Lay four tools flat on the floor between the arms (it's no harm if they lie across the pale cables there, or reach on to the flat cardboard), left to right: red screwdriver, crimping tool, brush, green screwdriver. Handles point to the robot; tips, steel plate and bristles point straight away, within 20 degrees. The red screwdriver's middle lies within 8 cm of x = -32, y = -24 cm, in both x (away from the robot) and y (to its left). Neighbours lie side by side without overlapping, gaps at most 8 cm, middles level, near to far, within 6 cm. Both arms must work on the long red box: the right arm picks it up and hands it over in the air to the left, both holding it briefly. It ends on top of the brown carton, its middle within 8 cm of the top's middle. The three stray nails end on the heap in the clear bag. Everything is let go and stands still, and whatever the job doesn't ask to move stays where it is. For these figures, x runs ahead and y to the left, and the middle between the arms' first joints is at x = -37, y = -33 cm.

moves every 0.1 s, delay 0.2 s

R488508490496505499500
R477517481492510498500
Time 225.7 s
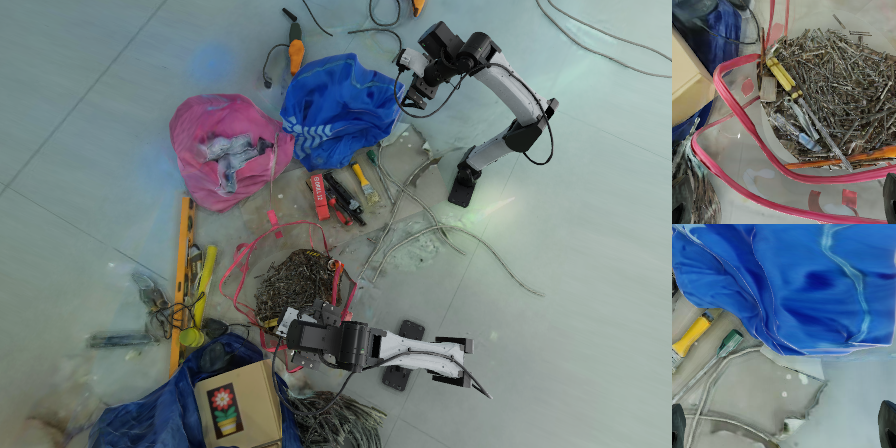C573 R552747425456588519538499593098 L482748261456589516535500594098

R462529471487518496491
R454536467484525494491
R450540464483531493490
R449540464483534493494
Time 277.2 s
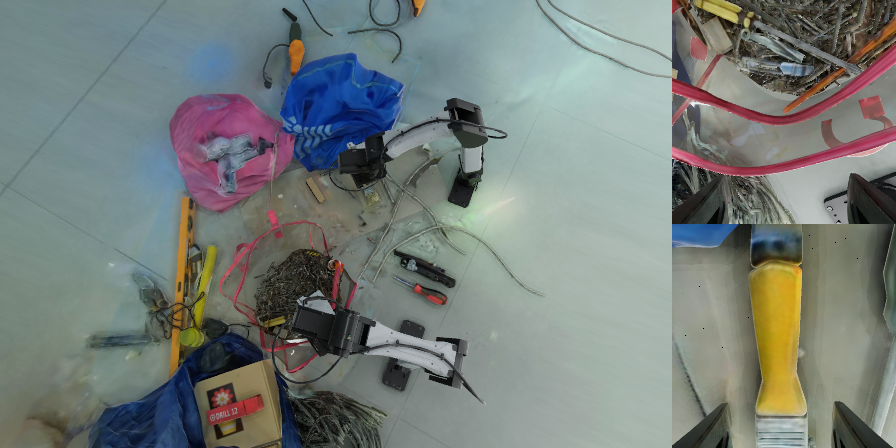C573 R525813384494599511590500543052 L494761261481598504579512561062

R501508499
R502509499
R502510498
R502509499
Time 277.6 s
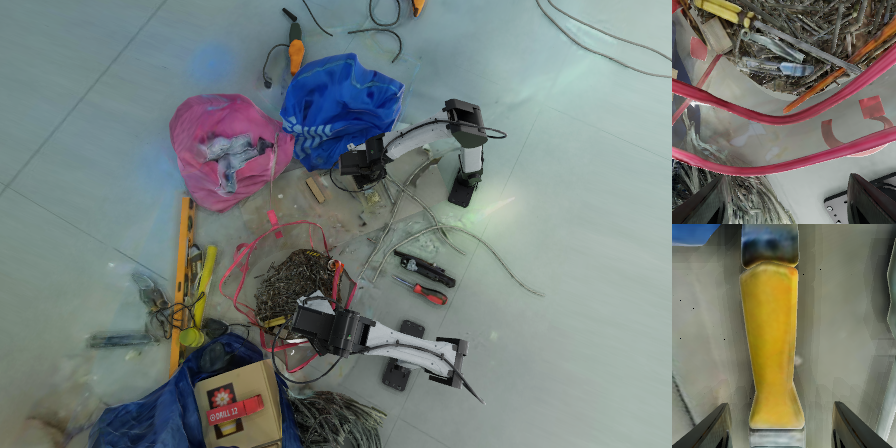C573 R525815385494599512590500543052 L494761261481598504579512561062

R502509499
R501509498
R501508498
R502509498
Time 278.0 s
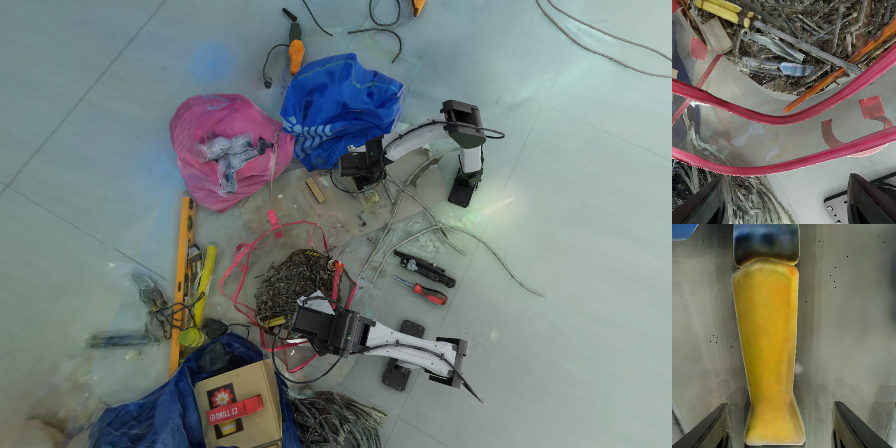C573 R525817385494599512590500543052 L494761261481598504579512561062

R501509499
R502508499
R502509498
R500500500500500500500
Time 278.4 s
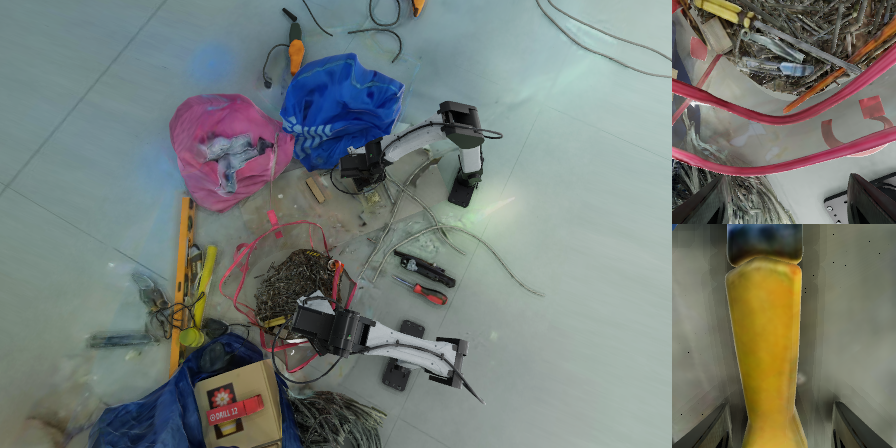C573 R525819385494599512590500543052 L494761261481598504579512561062

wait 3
R500500500500500500460
R500500500500500500460
R500500500500500500471
R500500500500500500471
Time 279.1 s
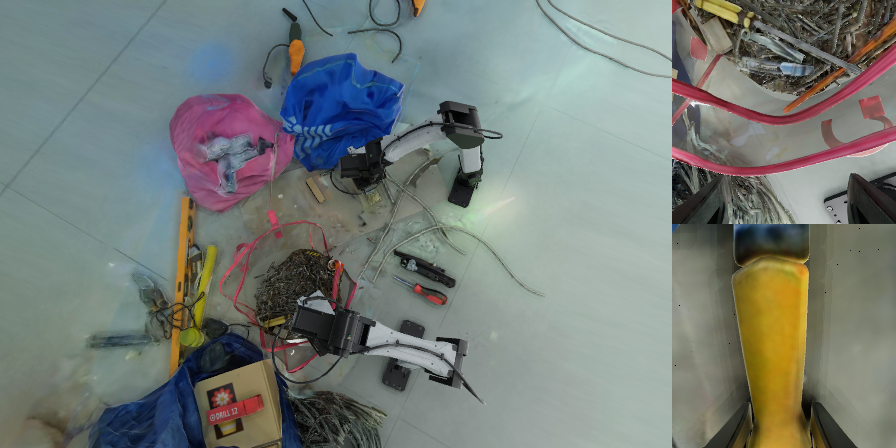C573 R525819385494599512590501543030 L494761261481598504579512561062

R500500500500500500471
R504494492
R508487484
R510475478
R510464474
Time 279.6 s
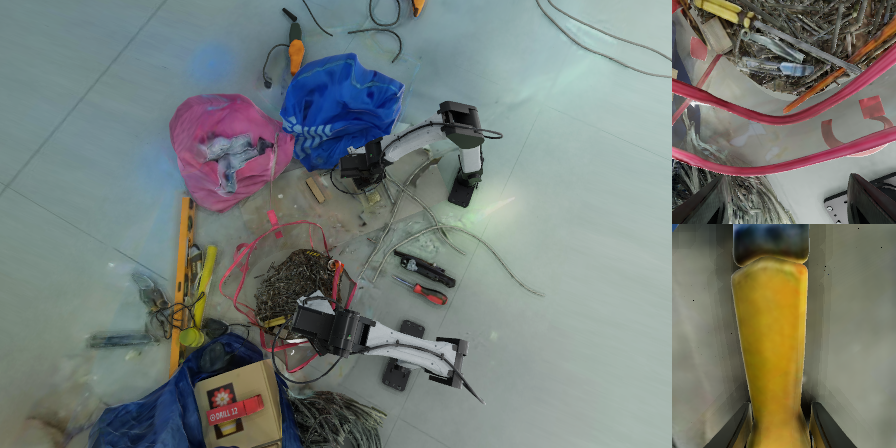C573 R526819384495599512590500543030 L494761261481598504579512561062

R501452479499500505490
R493444484499501508490
R488456489499501509490
R489471492499500508490
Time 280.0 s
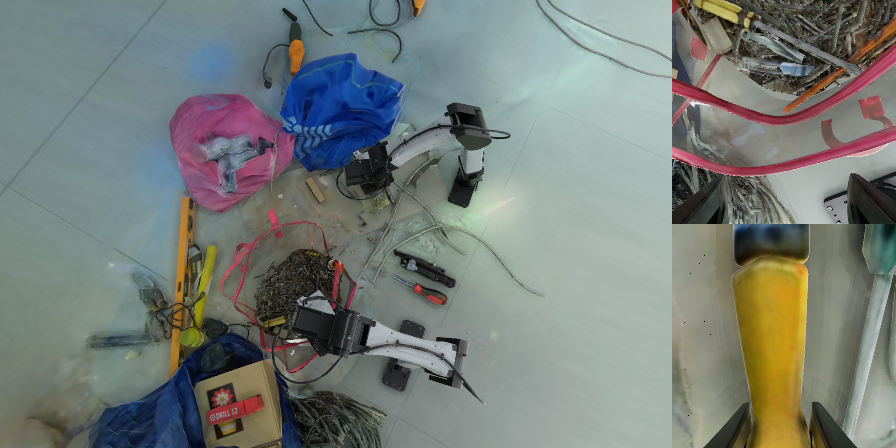C573 R531809378499599512590496543030 L494761261481598504579512561062

R492482494499500505490
R494485495500499504490
R493485495500499505490
R493485495500499505490
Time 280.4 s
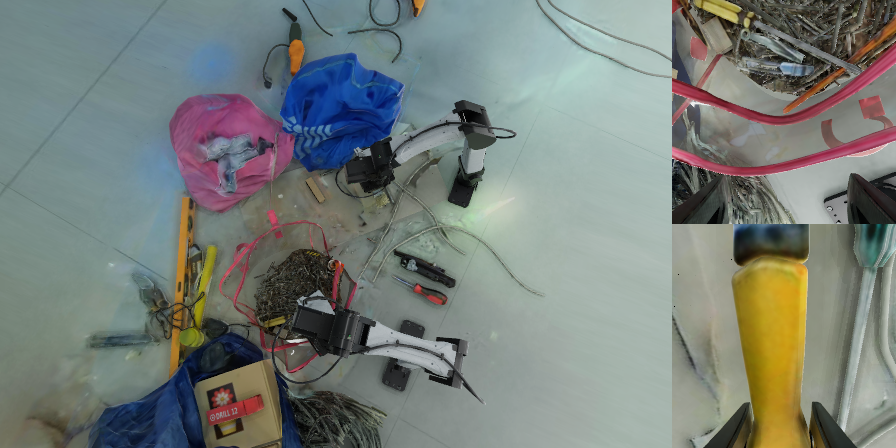C573 R531807378497599512591497542030 L494761261481598504579512561062

R493485495500499505490
R493485495499499505490
R493485495499499505490
R493485495499499505490
R493485495499499505490
R493485495499499505490
R494486495499499504490
R496490497500499503490
R498495498
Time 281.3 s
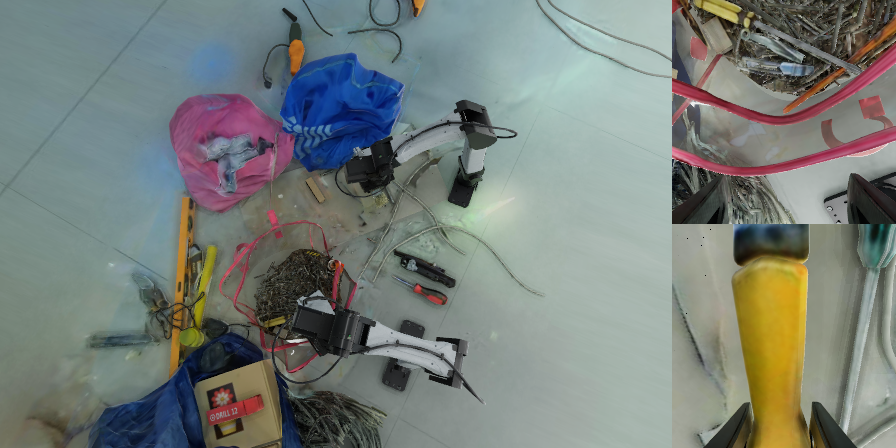C573 R529804377494599512590500543030 L494761261481598504579512561062

hold
hold
hold
hold
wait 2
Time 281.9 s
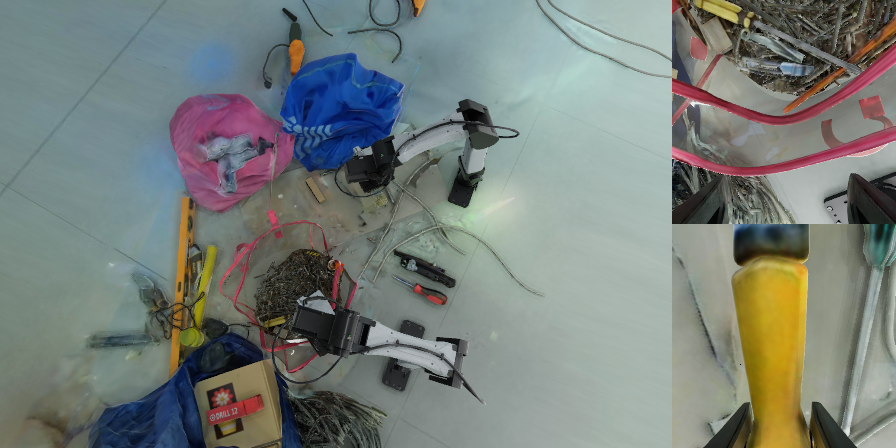C573 R529803376493599512590501543030 L494761261481598504579512561062

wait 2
R506498494500487498490
R512496488500474496490
R520494481500456493490
R526494477499444491490
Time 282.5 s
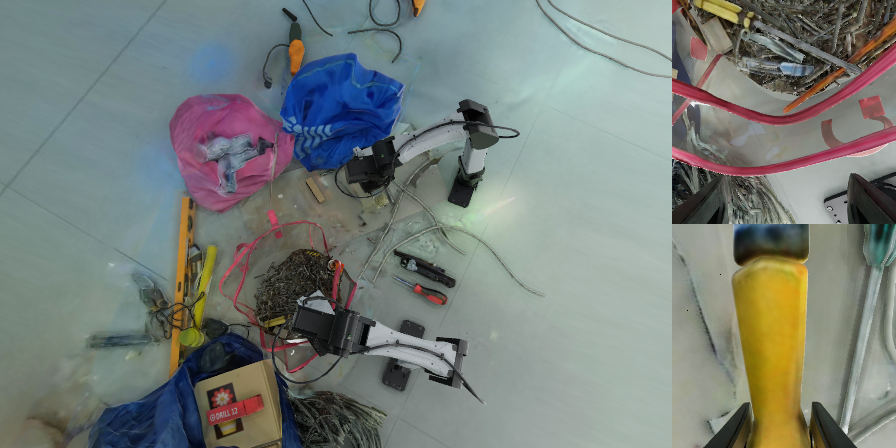C573 R530802375493599512586500550030 L494761261481598504579512561062

R531496475499436488490
R535500474499433487490
R535502473498431487490
R536502473497430487490
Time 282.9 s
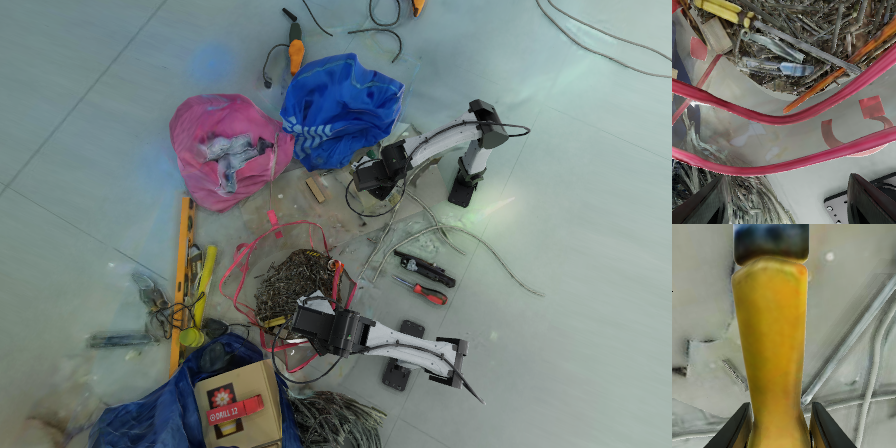C573 R538797366494599509538494592030 L494761261481598504579512561062

R536503473497429487490 L507503517498513500500
R536505473496429488490 L513505534497527499500
R536507473495429488490 L520509552495543498493
R537509473495429488490 L523512561493552497493
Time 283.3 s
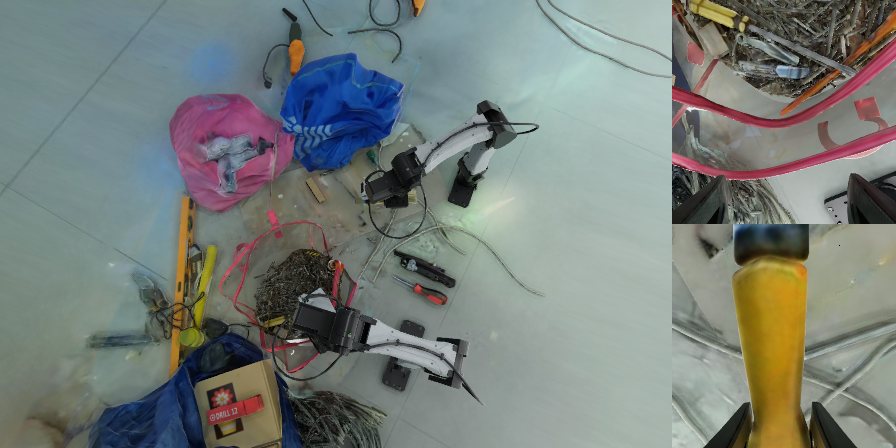C573 R545795359497600507478492597030 L495761266482598506585513551062

R538511473494429489490 L521518567492552496494
R539512473494430489490 L516520570492550497500
R539514473493430490490 L508520572494542498500
R539515473493430490490 L504520573495536499500
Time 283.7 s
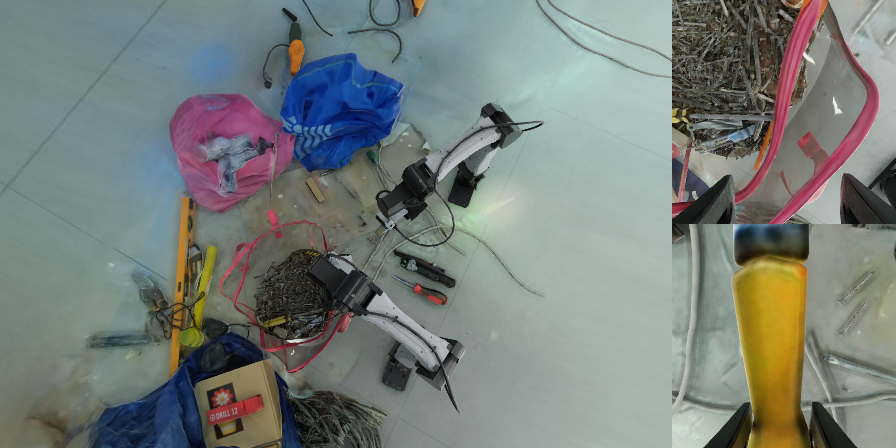C573 R555796349501600504415499553030 L504767292492599507599508492054

R540518474492430490490 L499526571493532500500
R539520473491430491490 L497531569491531501500
R538521473490430492490 L493543556485536508500
R539521473490430492490 L489554544480543514500
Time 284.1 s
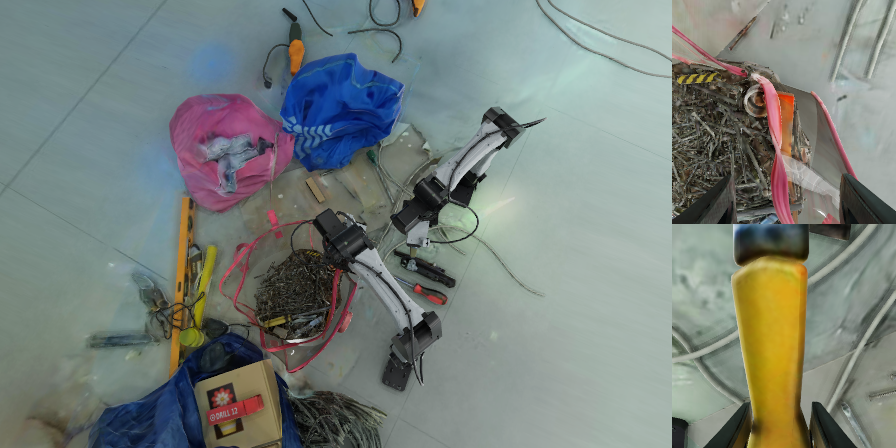C573 R564798341505600502400505495030 L505775313497600502592504462054

R538525476491432492490 L488561526476543517500
R537530478492434493490 L486564513473541518500
R530541486494447493490 L489559498478528513500
R524549494497458492490 L491552492484517508500
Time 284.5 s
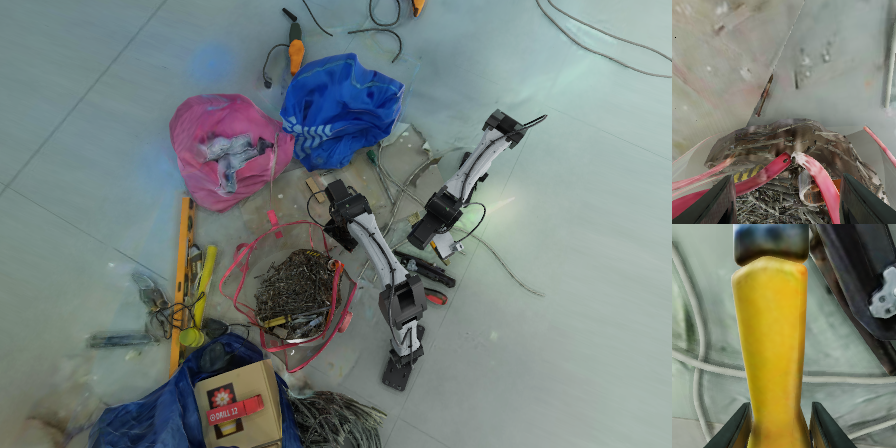C573 R572802331505600496426502432030 L503794327481598489568505427054

R518549503500472492490 L493531491490509504500
R516545506501480492490 L497516493493505502500
R515532507501487493490 L498509495495504502500
R515522507502492492490 L499509496496503501500
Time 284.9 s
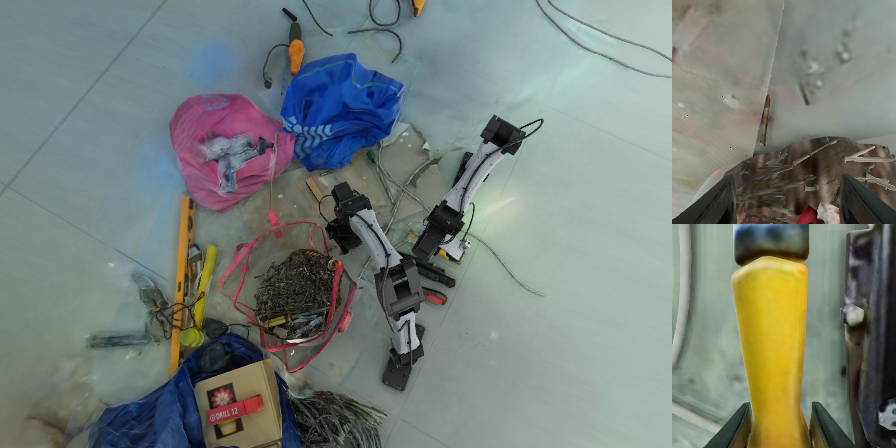C573 R574814328507600495453499412030 L502804327474595482558501419054

R514515506501495493490 L500509495496503501500
R513514505501497493490 L500508495496502500500
R513514505501497493490 L500508495496502500500
R514514506502498493490 L500507496496502500500
